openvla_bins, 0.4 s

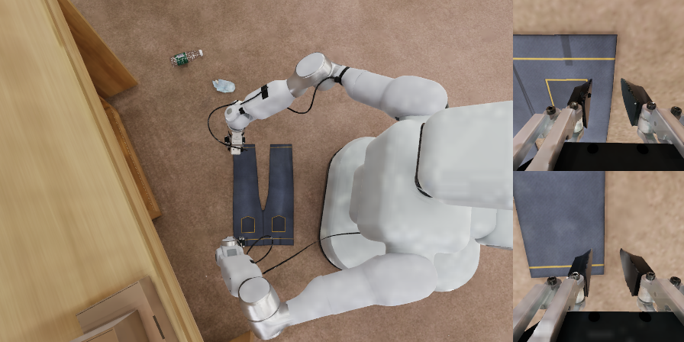R -109 -99 1426, -14 39 91, -99 -1 -14, 32. L -96 306 1360, -1 -2 100, -100 3 -1, 35. Camera 1441, 0 -18 -98

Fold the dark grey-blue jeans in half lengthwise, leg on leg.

127 130 140 128 128 128 84 127 130 141 130 129 128 92
